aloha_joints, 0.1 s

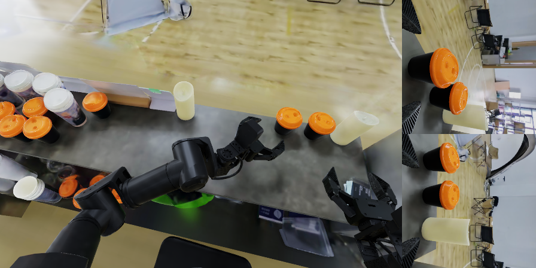R joints 32 -39 -24 -146 -54 32 -18, 458 -304 133, 96 11 -25, 11 -99 0, 95. L joints -35 24 -49 -111 46 34 23, 556 -100 92, 77 -58 -25, -60 -80 0, 95. Camera 162 52 678, 46 12 -88, 26 -97 0
[-0.604, 0.419, -0.858, -1.946, 0.805, 0.591, 0.407, 1.00, 0.556, -0.687, -0.418, -2.548, -0.946, 0.563, -0.314, 1.00]

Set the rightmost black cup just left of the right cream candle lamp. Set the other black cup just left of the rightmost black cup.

[-0.597, 0.435, -0.847, -1.978, 0.820, 0.607, 0.418, 1.00, 0.556, -0.687, -0.418, -2.548, -0.946, 0.563, -0.314, 1.00]
